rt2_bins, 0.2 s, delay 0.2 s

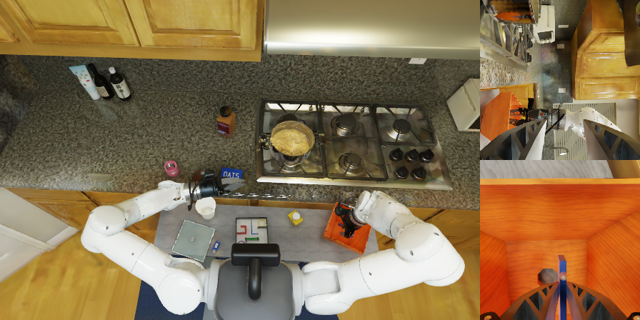R 283 -402 -9, 8 2 -100, 89 -45 7, 4. L 391 35 180, 18 -98 7, -5 6 100, 29. Camera -99 27 1172, 51 2 -86, 2 -100 -1

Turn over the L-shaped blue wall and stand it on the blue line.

0 127 129 148 129 129 128 255 128 128 128 128 128 128 164
